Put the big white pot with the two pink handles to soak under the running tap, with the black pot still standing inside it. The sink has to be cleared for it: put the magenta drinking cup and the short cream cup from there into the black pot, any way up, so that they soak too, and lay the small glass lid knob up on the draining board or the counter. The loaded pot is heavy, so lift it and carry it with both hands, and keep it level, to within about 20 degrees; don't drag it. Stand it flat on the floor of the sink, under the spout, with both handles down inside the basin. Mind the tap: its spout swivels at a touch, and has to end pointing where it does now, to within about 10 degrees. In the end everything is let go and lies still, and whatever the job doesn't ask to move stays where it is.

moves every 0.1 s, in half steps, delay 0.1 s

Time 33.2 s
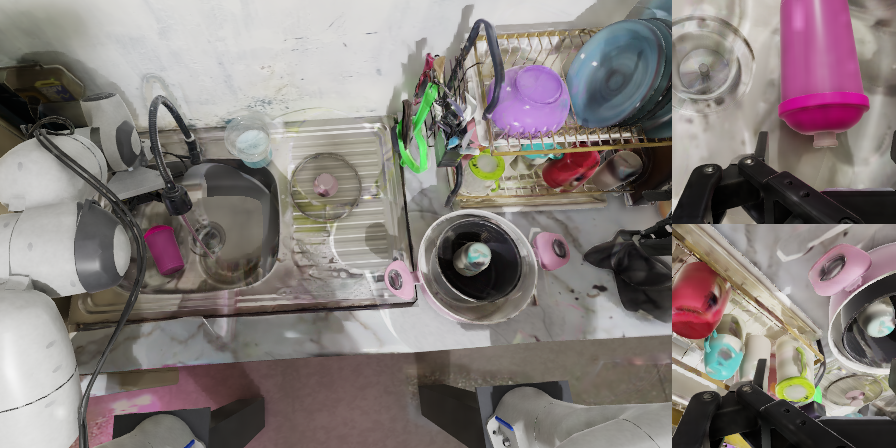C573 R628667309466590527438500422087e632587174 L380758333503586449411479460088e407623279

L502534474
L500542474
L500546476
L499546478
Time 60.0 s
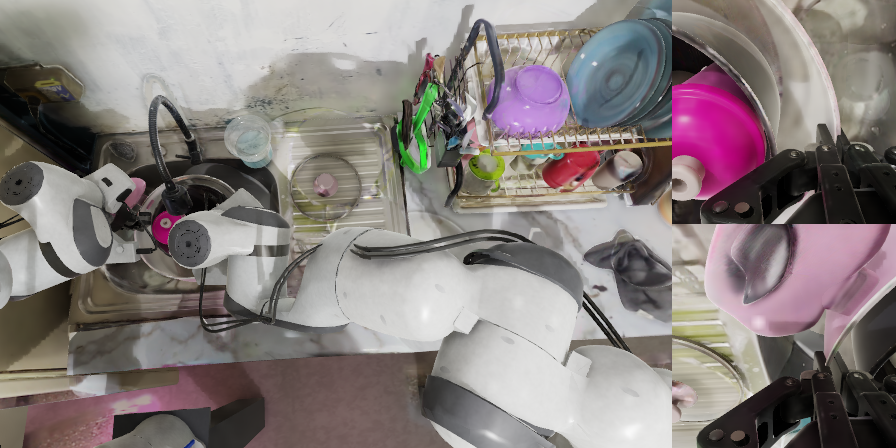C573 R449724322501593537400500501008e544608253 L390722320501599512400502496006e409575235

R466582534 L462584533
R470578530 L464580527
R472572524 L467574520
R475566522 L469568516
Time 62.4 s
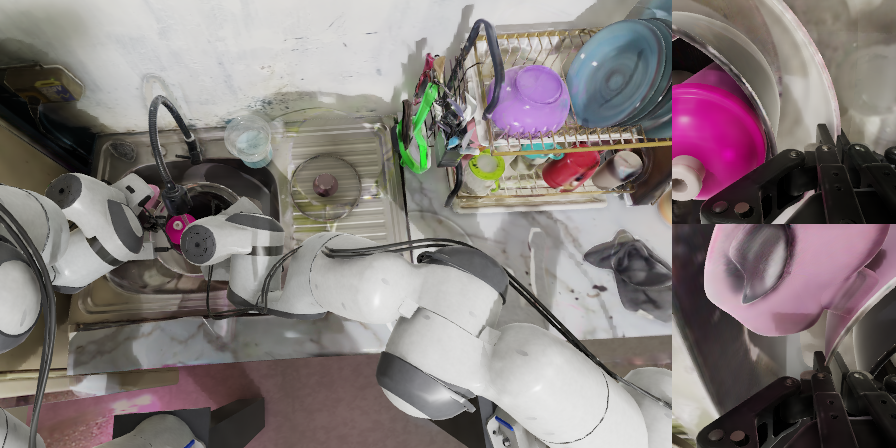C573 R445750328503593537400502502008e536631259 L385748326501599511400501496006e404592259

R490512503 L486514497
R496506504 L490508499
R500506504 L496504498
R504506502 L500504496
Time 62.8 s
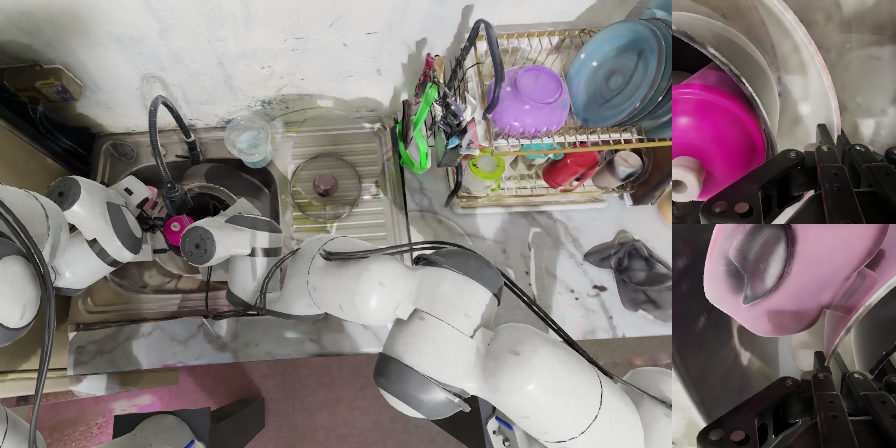C573 R443751328501593537400500502007e535633258 L383750326500599512400500496006e403593260

R506506500 L502504496
R506506500 L502504496
R506506500 L502504496
R506506500 L502504496
R506506500 L502504496
R506506500 L502504496
R506506500 L502504496
R506506500 L502504496
R506506500498500500514 L502504496498500500520
R506504500498500500512 L502504496498500500520
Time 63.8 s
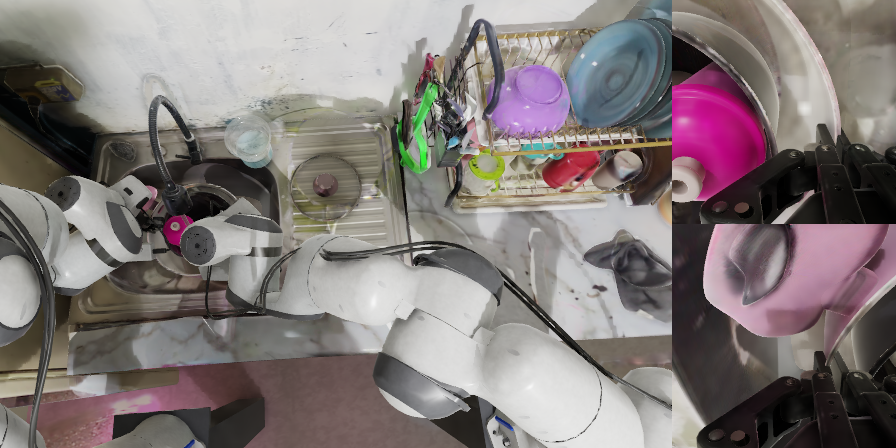C573 R443751328501593537400500502007e535633258 L383750327500599512400500496006e403593260

R506504500498500500512 L502504496498500500519
L502504494498500500511
R497484488 L501484492
R501468482 L501466490
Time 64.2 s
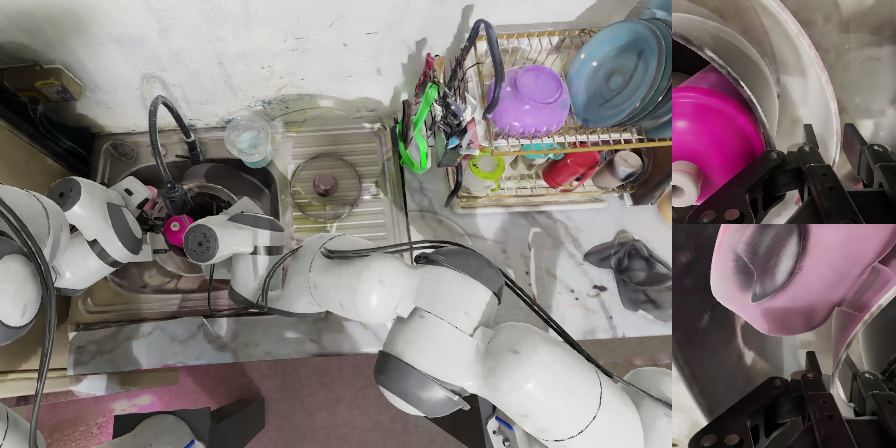C573 R444752329501593537400501503020e535633259 L383750326500599512400500496026e403593260

R504444474 L499430486
R508420467 L501398480
R527386454500498502500 L493360456495504492500
R546364441 L487334433495506488500
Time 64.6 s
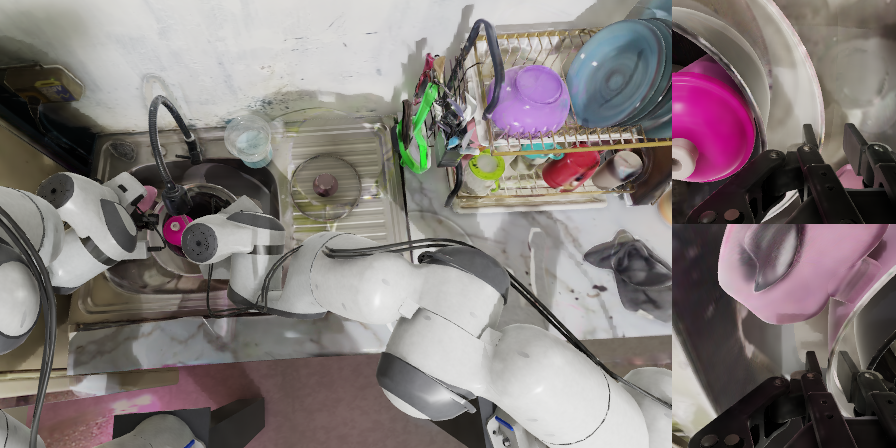C573 R444747328500593537400499502020e537628258 L381744327498599513400499497027e405589256

R573352431500496500500 L480328407495502492500
R595350425500494500500 L479330391
R609362428500496498500 L489364399496498500500
R618374432500498496500 L502394414498494502500
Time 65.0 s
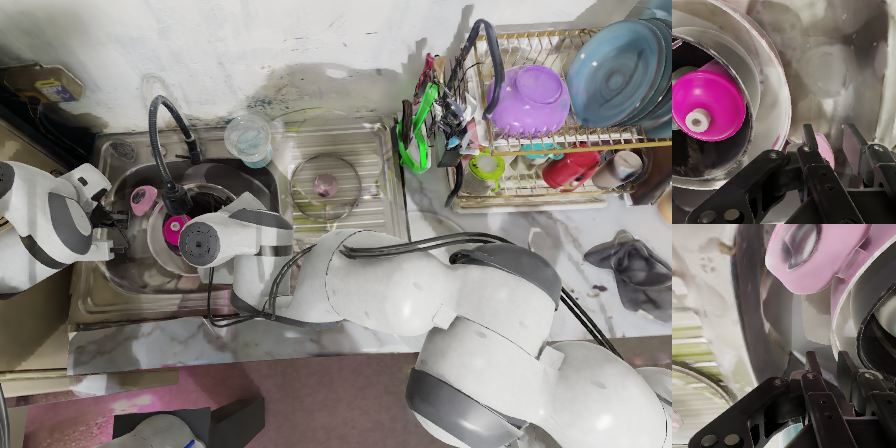C573 R450729322499593537400498502020e543610254 L375722320501599512400501499027e405577237

R601400447 L512436437
R580424461500500496500 L515466455
R552452474 L512486467
R531474482 L508492475
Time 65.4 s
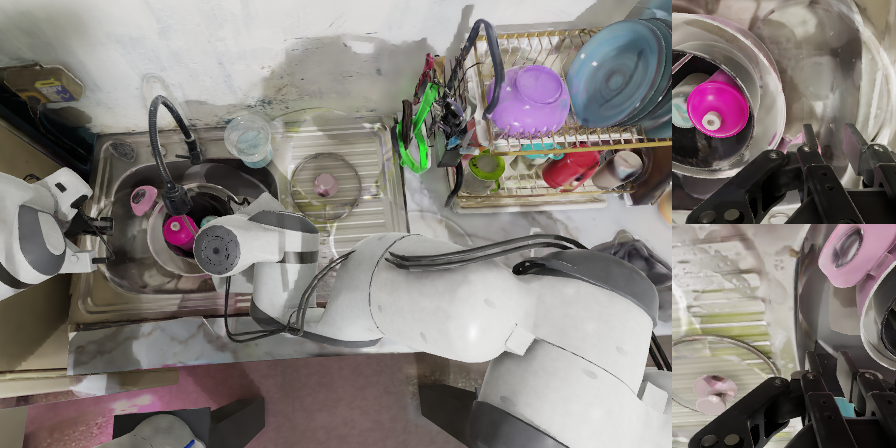C573 R463714316500593536400499502020e553594248 L375712313500599513400500497027e405572223

R517486487 L507494480
R509490491 L505492484
R506488494 L503490490
R504486494 L502492494
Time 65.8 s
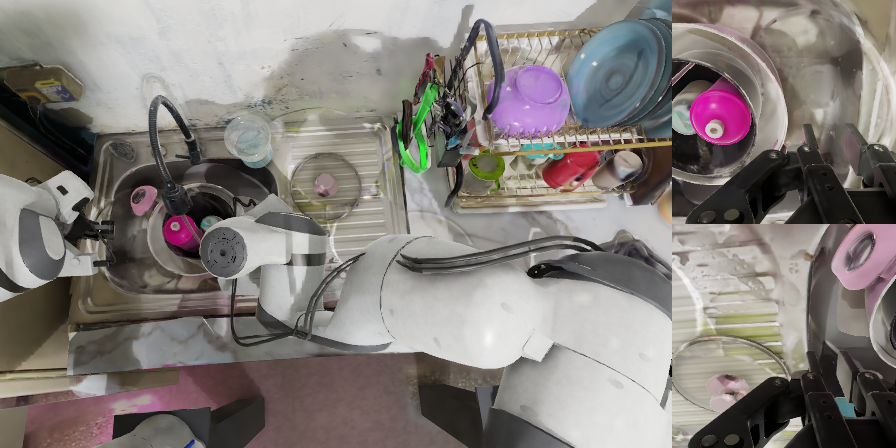C573 R465714315501593536400500502020e555592247 L376712311499599512400500496027e405571222

R502486496 L502496498
R502488496
R502492496
R502498498
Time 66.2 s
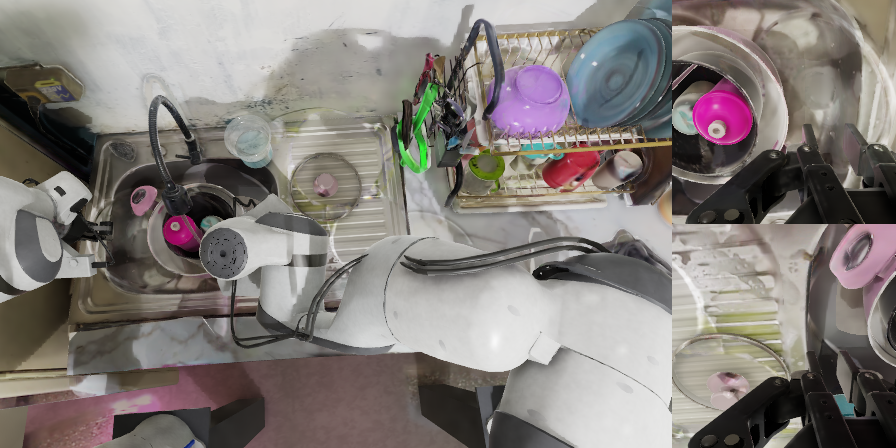C573 R465713314500593536400499502020e556591246 L376711310500599512400500496027e405571220

R504500502
R502502502
hold
hold
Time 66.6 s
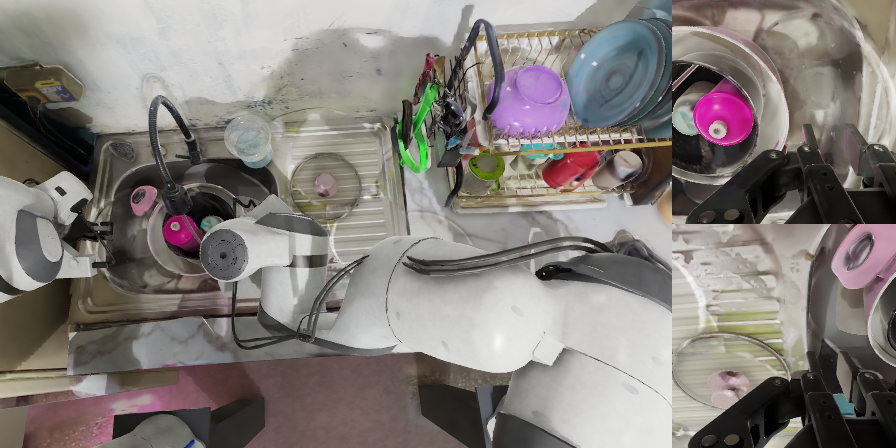C573 R465712314500593536400500501020e556591246 L376711310500599511400500496027e405571220

hold
hold
hold
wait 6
L498500504
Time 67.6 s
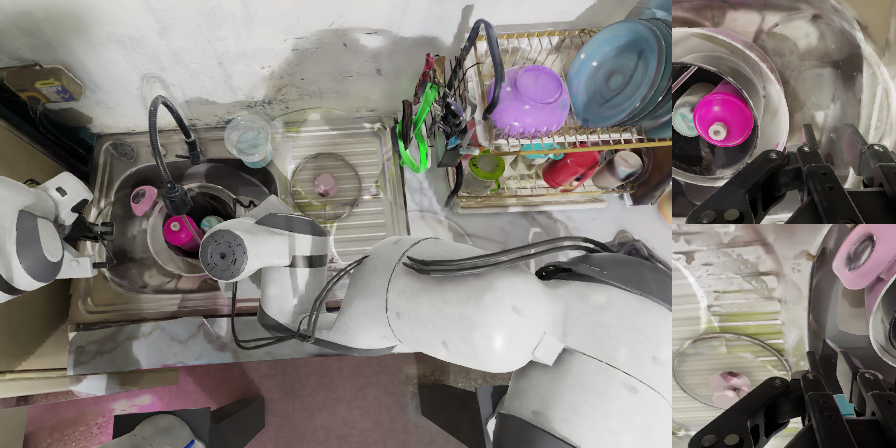C573 R465712314501593536400500502020e556591246 L376712310500599511400500496027e405571220

L498498504
hold
hold
hold
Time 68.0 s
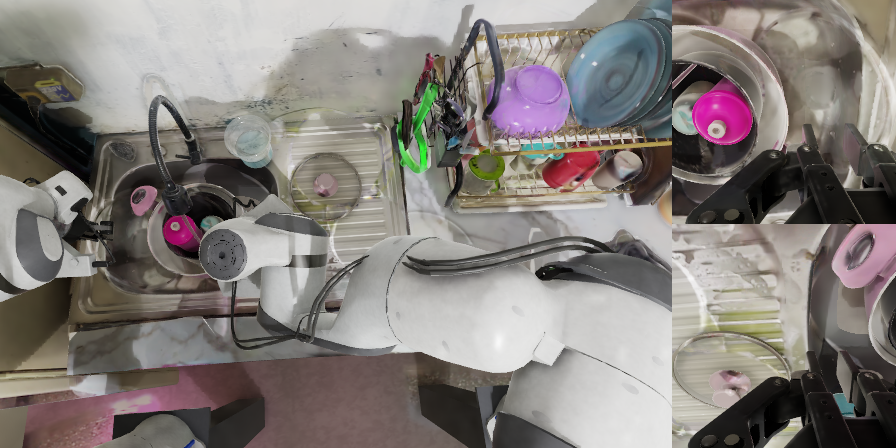C573 R465712314501593537400500502020e556591246 L376711311499599511400500496027e405571220

done
